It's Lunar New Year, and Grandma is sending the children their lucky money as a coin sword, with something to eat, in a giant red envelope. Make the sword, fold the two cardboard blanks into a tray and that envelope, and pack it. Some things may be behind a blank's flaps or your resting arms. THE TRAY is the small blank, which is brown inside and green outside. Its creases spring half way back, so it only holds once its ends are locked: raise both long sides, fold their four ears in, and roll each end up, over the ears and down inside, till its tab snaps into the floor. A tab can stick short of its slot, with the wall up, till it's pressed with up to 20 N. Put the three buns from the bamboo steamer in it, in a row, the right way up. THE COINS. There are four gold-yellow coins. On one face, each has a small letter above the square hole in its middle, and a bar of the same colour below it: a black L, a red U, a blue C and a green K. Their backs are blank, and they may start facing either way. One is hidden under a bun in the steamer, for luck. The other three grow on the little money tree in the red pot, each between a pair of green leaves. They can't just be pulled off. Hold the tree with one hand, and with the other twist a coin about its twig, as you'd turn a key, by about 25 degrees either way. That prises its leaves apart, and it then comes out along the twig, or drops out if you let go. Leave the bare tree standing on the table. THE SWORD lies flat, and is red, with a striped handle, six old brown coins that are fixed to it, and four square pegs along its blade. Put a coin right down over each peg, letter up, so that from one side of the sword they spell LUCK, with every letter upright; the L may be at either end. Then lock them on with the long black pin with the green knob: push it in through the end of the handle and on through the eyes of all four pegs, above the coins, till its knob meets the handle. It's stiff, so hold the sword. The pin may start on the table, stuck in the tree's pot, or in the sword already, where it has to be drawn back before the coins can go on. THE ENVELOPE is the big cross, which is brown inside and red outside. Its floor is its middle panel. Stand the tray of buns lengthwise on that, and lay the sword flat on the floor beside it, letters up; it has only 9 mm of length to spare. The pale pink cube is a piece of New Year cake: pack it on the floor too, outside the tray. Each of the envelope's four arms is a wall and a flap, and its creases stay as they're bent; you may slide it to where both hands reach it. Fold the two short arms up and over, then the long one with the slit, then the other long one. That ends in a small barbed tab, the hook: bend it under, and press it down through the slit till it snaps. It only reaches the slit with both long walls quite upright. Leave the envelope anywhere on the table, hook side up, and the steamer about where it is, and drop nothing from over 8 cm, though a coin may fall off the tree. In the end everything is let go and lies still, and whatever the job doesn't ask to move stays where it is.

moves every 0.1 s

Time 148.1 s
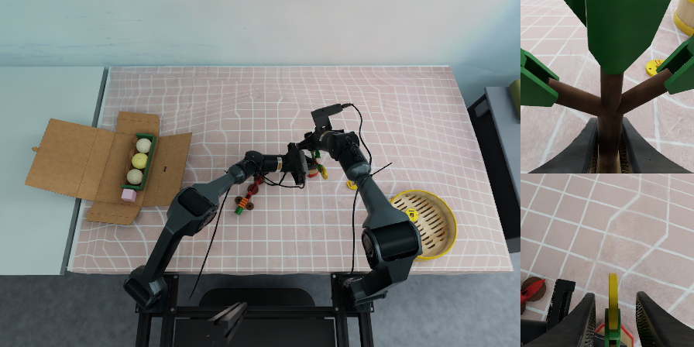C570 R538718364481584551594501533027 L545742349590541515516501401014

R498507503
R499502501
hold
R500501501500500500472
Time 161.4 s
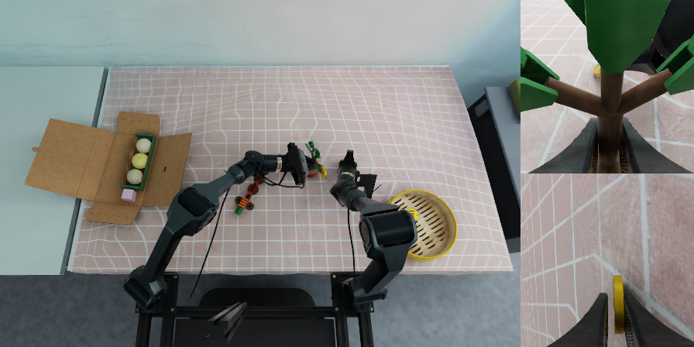C570 R576748354528566569497573432010 L545742349590541515516501401013

R501502500500500499511
hold
hold
hold
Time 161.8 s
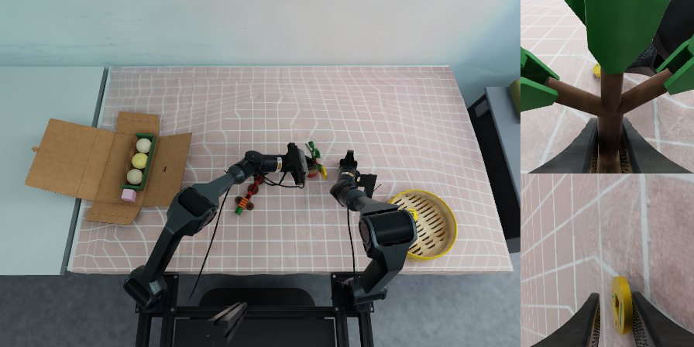C570 R576748354529566570497573432021 L545742349590541515516501401013

R499501493499500500507
R499500487499500500507
R498498481
R498492479
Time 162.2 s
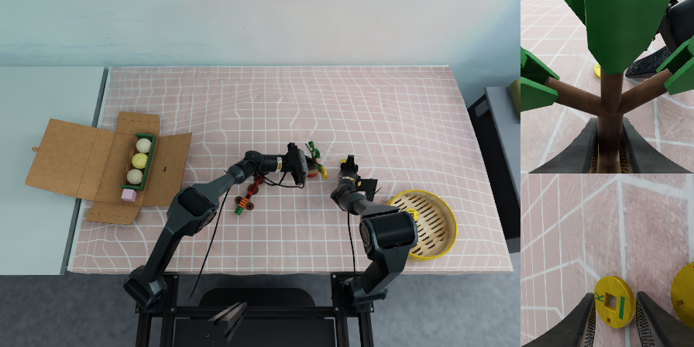C570 R577749349529567568497571430027 L545742349590541515516501401013

R496477481504496500500
R494463483506491499500
R487456483503476493500
R479456480498462487500
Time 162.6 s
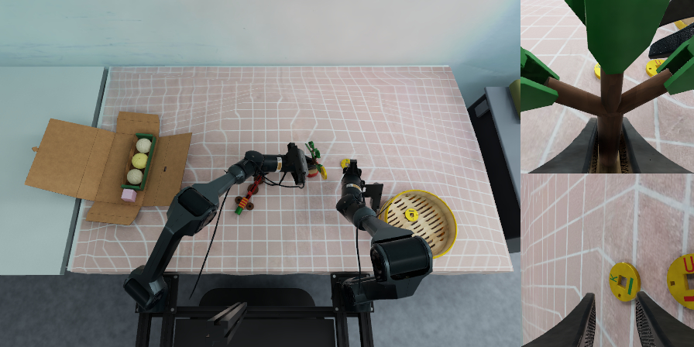C570 R575740344524564573504575434027 L545742349590541515516501401013

R477463479495457480500
R476469478496457476500
R478473479495457475500
R479475480493456475500
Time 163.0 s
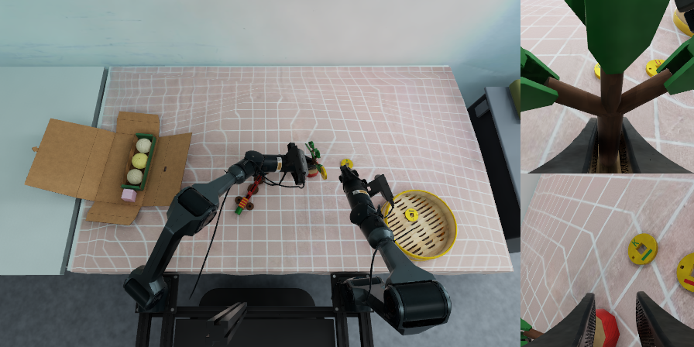C570 R568728336500565576556562446027 L545742349590541515516501401013

R480476481494454471500
R480473483497453467500
R480471484500454467500
R481470484501456467500
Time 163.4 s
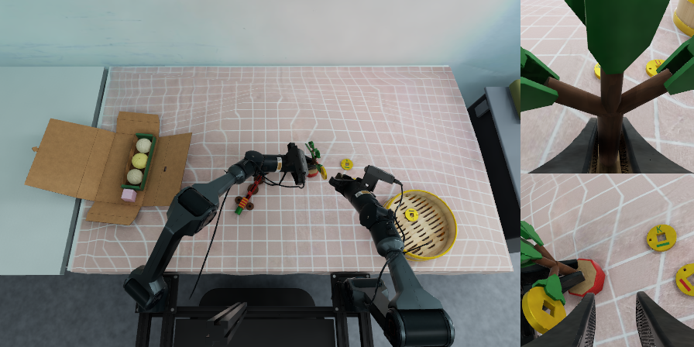C570 R562721331486572568592534483027 L545742349590541515516501401013

R480468482502457468500
R478466481503457469500
R476477488501465477500
R476489496499474485500
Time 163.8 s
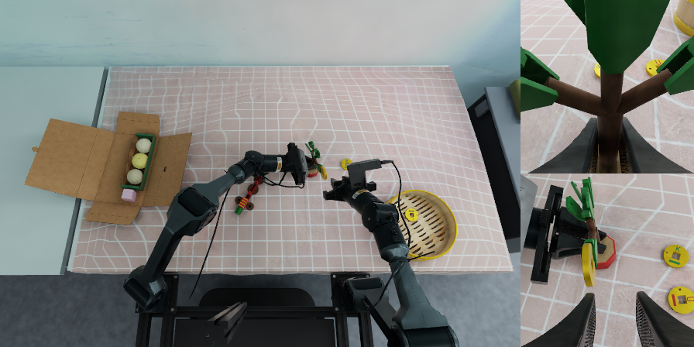C570 R555713326481577561597504525027 L545742349590541515516501401013

R484495500498486493500
R491497501499493497500
R496496501
R497496501
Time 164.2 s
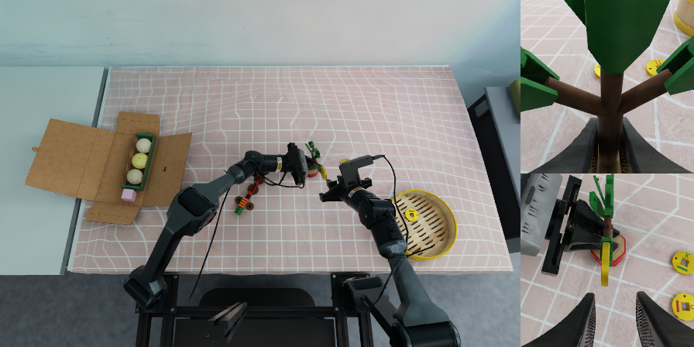C570 R552713326479578558594501533027 L545742349590541515516501401013

R497496501
R497496501
R497496501
R497496501
R497496501
R497495501
R497496501
R497496501
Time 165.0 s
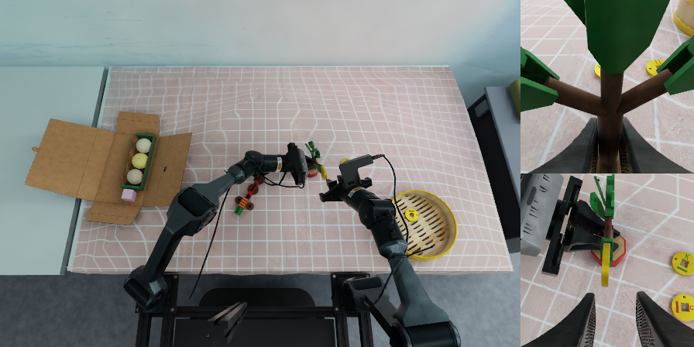C570 R552713326479578558594500533027 L545742349590541515516501401013

R498497501
R498497501
R498497501
R497497501
R497497501
R498497501
R498497501
R498497501
R498497501
R498497501
R498497501
R498497501
R498497501
R494499504500501501500
R492503507
R490505510500503502500
R490504512501504502500
